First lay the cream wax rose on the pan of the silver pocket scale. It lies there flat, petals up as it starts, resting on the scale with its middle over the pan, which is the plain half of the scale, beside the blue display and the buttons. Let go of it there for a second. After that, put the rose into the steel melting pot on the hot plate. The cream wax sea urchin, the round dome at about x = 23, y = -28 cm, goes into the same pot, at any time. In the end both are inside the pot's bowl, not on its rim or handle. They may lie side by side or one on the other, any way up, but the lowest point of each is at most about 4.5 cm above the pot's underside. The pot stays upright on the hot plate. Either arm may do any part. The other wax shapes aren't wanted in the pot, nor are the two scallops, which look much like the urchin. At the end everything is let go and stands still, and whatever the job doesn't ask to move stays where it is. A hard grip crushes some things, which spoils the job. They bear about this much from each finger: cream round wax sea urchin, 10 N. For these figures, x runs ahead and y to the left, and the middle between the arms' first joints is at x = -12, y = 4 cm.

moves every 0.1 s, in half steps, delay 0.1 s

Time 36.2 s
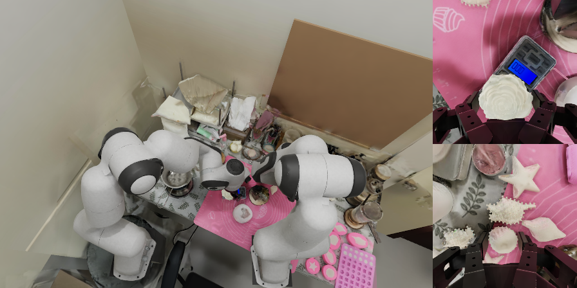C561 R580807370500600500491500400042e572648313 L524803348500600499566499425071e444658327

R496446499 L499408502
R493416498 L490368509
R493390496 L479344513505504503490
R479366494 L449338519507506504490
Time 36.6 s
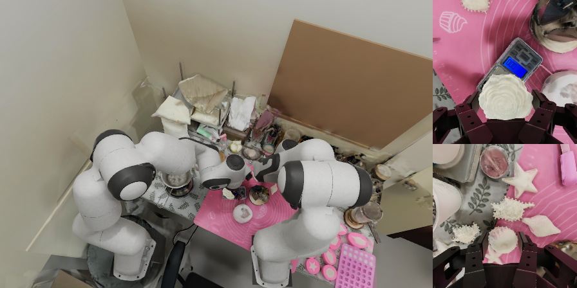C561 R581799371501600499492499400042e573645303 L525790348502600496567496426071e439653318

R468352491 L421342521507506504490
R452366487 L401376523508506506490
R442388486 L392408524510506505490
R433408484 L392432522507506504490
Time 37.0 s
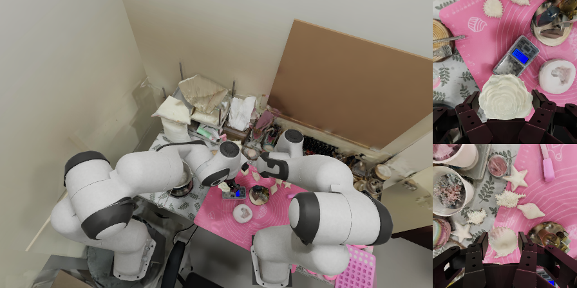C561 R576780371499600499491499400042e575643283 L515771351501600498567497425071e433646296

R447440484 L419454516505504503490
R441456484 L421466515
R433464486 L422472513
R421464486 L414476513500506500490
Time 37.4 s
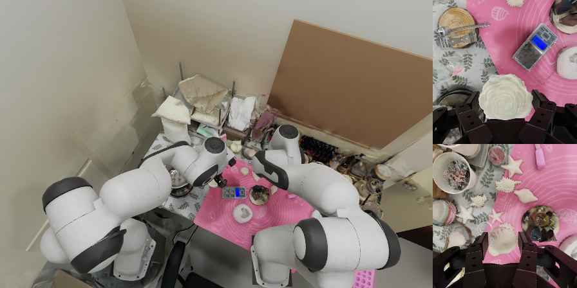C561 R568772370500600500491500400042e576643272 L502767354500600500567500426071e430645281

R432470489 L431478508500506500490
R436470490 L431480508500506500490
R441472492 L429480507500506500490
R438472494 L419482509498506499490
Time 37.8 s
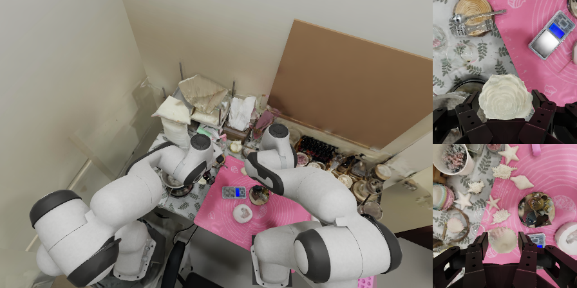C561 R559768369501600500492501400042e576644269 L490767357499600501567501426071e427646275

R448476494 L437482506498506499490
R457480496 L433482507498506499490
R467484495 L431482508499506498490
R472486496 L426482510499506498490
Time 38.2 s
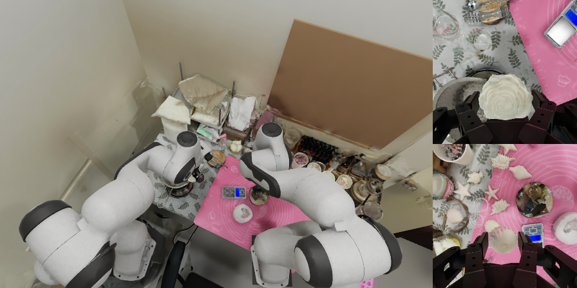C561 R553766368501600501492501400042e576644268 L478767359499600500567501426071e425646270

R474488495 L435482507499506496490
R478490496 L443484506498506499490
R482492497 L452486506498506499490
R486494496 L459488508498506499490
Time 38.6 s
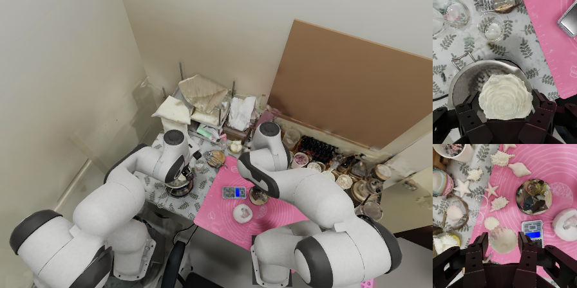C561 R552765368501600501492501400042e576644267 L468767361499600501567501426071e423647267

R488494495 L465488508498506499490
R491494497 L471488507498506499490
R493496498 L475488507499506498490
L485488506499506498490
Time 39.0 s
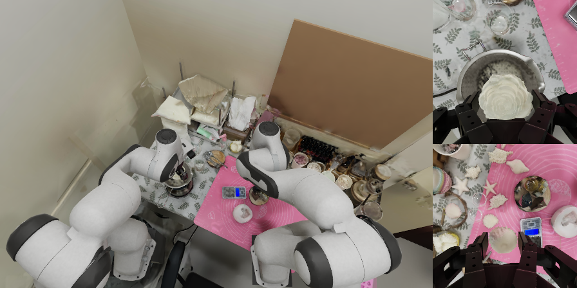C561 R550764368500600500490500400042e576644267 L462768361500600500567500426071e422647265

L492492507500506500490
L495498506500506500490
R504500501 L498502507500506500490
R504500501 L498506509500506500490
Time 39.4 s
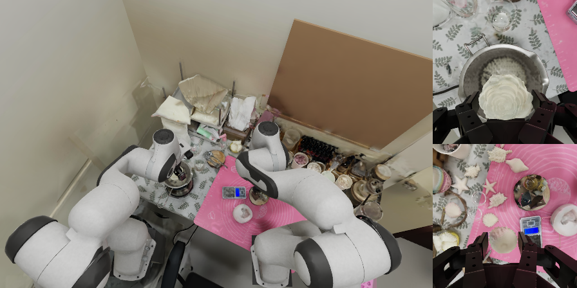C561 R550764368499600500490500401042e576644267 L461768361500600499567500426071e422648265

R504500501 L501502512501506498490
R504500501 L504500513501506498490
R504500501 L506496515501506498490
L508494514499506498490
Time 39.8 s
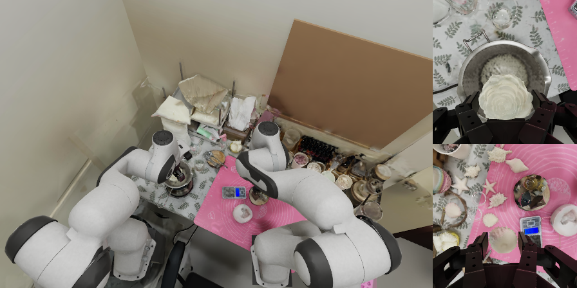C561 R550764368499600500490500401042e576644267 L460769360499600500567500426071e422648265

L508494514499506498490
L508494514499506498490
L510494514
L510494512
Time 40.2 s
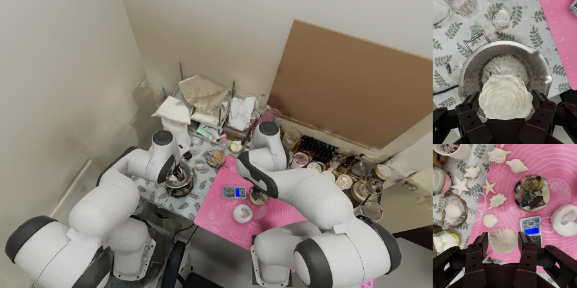C561 R550764368499600500489500401042e576644267 L460769361500600500566500425071e422647265

L507496508
L504498505
hold
hold
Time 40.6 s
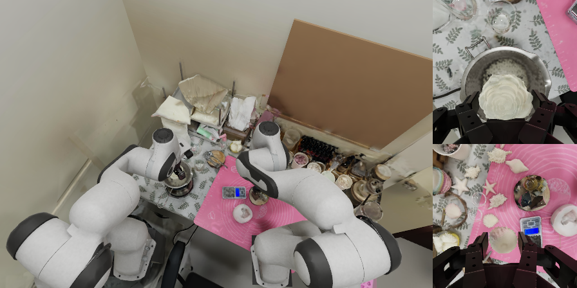C561 R550764368499600500489500401042e576644267 L461769362501600500565499424071e423647267

hold
hold
hold
hold
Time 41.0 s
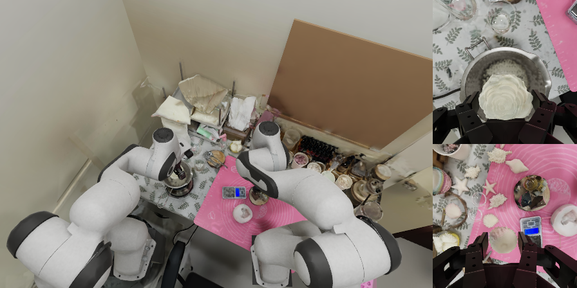C561 R550764368499600500489500401042e576644267 L461769362501600499565499424071e423647267

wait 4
L499510498
L500520500
L501540502
L501560504
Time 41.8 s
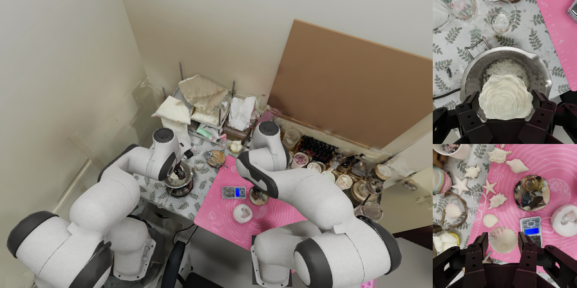C561 R550764368499600500490500401042e576644267 L461770362500600499565499424071e423646269

L503566503
L502562501
L504552499
L504542501
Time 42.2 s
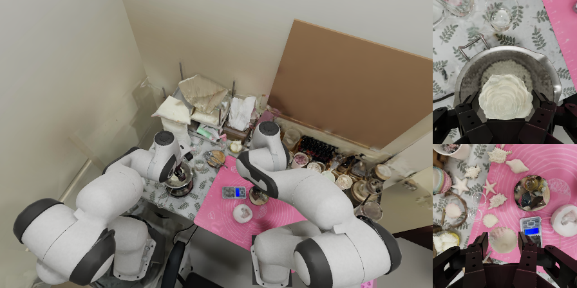C561 R550764368499600500490500401042e576644267 L461777363500600498565499424071e424645275

L504530501
L504520501
L504514501504498501514
L504510501504498501505
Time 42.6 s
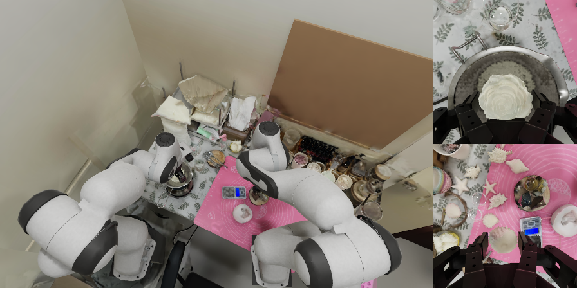C561 R550764368499600500490500401042e576644267 L461780363501600498564498424071e425645279

L502508499504498501505
L502510499
L501508498
L501508498
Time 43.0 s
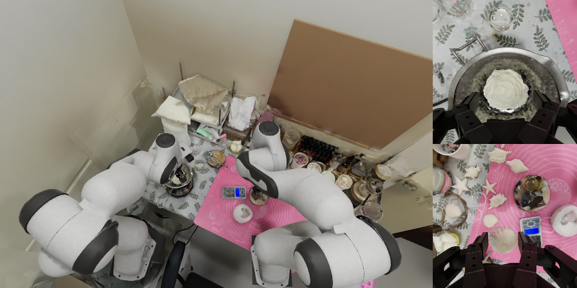C561 R550764368499600500490500401042e576644267 L461780363500600500565500424076e425645279

L499504498
hold
hold
hold
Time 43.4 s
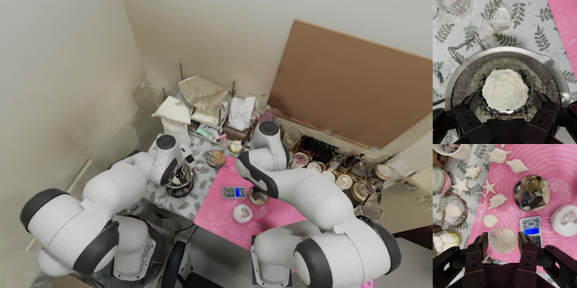C561 R550764368500600500490500401042e576644267 L461781363500600500565500424076e425645278

hold
L502488499
L502476499
L502446499
L502418499
L501418498
R492500500 L491406497
R485500498 L479402494
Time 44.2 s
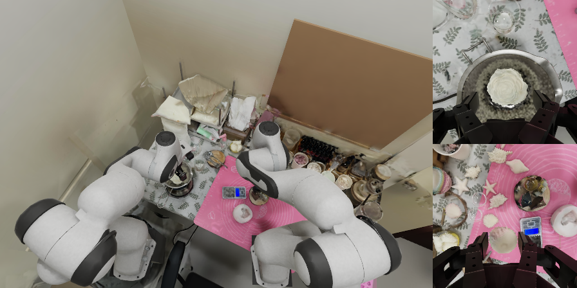C561 R550764368500600500490500400042e575644267 L461773364499600501566501425076e424646271

R479500498 L471396492
R460500497 L450406494498504499509
R441502497 L430420496498506499509
R424502497 L413434495498508499507
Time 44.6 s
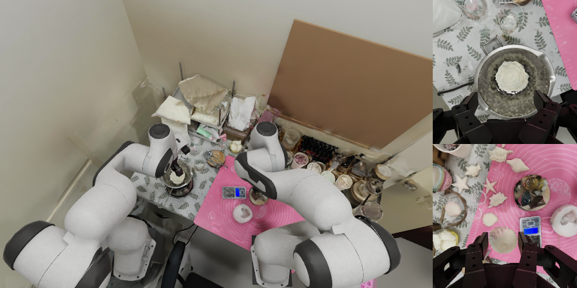C561 R548764367501600500492500400042e575644267 L456761365500600501567501426085e422649261

R431502500 L429454494496508499500
R419502501 L427462493496506499500
R407504503499506502500 L422466490496506499500e503522455
R390506503497506503500 L410464491498506499500e505522455
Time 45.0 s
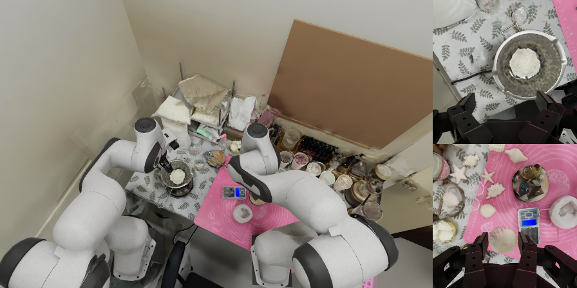C561 R540763366502600501492502400042e574644267 L445756366499600501567501426085e421651256

R407508503497504503500 L428468488498508499500
R403510504495504506500 L426466489498508499500
R399512505495506506500 L423464487498508499500
R387512504497506505500 L413462488498508499500
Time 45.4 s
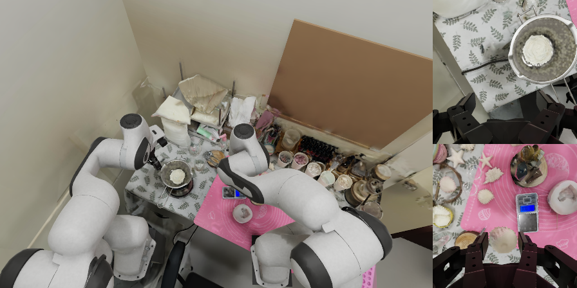C561 R528763365502600501493502400042e572643270 L434752367499600501567502426085e423652253

R405512503497506505500 L431468487497506497500
R399512503497506505500 L430466489497506497500
R395512504497506505500 L428464490497508497500
R384512503497508505500 L416458492495508497500
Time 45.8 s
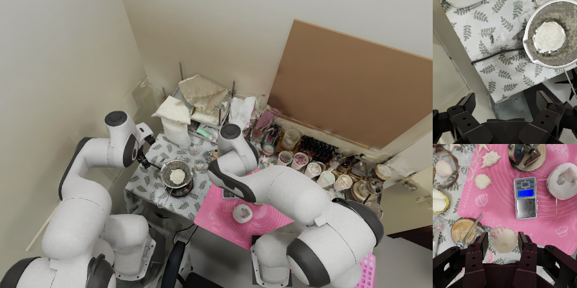C561 R517763365502600502493502400042e570643275 L423749368498600502567502426085e424653251

R401512504495506506500 L435462492495508497500
R399514503495506506500 L439464493496506495500
R394516502495506506500 L446466493497508497500
R383514499495508506500 L439466493495508497500
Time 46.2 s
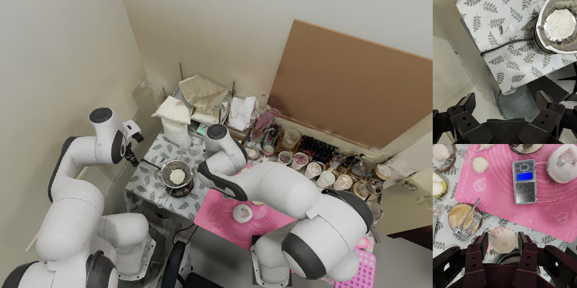C561 R506763364502600502493502400042e566643279 L412746369498600502567502426085e424653251

R402514500495506506500 L453470491495508497500
R398516499495506506500 L466474491494506495500
R396516500497506503500 L476478490494506495500
R385516501497506503500 L479480492494508495500
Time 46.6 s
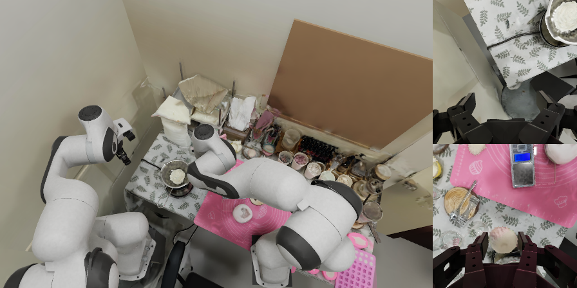C561 R494763364501600501493501400042e563643285 L406743369498600502567503426085e425653252

R404516501497506503500 L483484491494508495500
R402516500496504501500 L489486491494508495500
R398518501496506501500 L493488490494508495500
R387516500496506501500 L495488491494508495500
